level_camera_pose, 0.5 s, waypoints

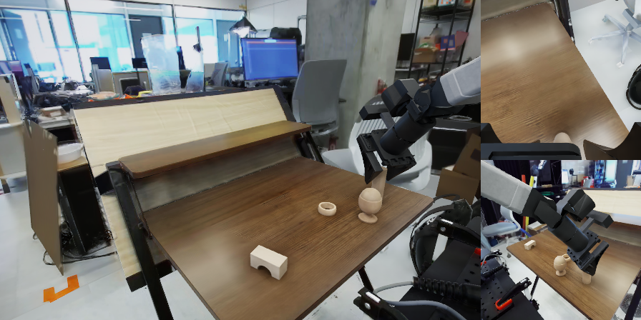R 340 301 622, -14 77 63, 97 0 23, 58. Camera 363, -1 36 93, 100 4 0
R585575405486577563597500523058

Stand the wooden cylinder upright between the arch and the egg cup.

R585576405486577562597499523016
